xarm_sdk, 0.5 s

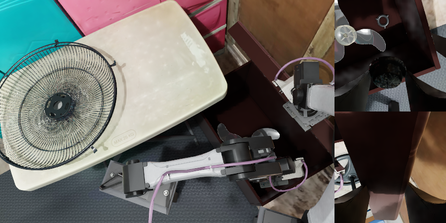R 346 -241 659, 26 -31 -92, 66 -63 40, 48. L 188 -169 383, 19 -42 -89, -92 -40 0, 51. Camera -1 2 1473, 30 26 -92, 30 -94 -17
right.set_servo_cartesian([346.1, -240.5, 659.3, 156.5, 2.4, 45.4])
right.set_gripper_position(473)
left.set_servo_cartesian([188.1, -168.9, 383.1, -179.9, -27.6, -66.5])
left.set_gripper_position(495)

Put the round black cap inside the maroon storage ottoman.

right.set_servo_cartesian([346.0, -240.5, 659.2, 156.5, 2.4, 45.4])
right.set_gripper_position(415)
left.set_servo_cartesian([183.8, -170.8, 312.0, -180.2, -30.2, -65.7])
left.set_gripper_position(89)
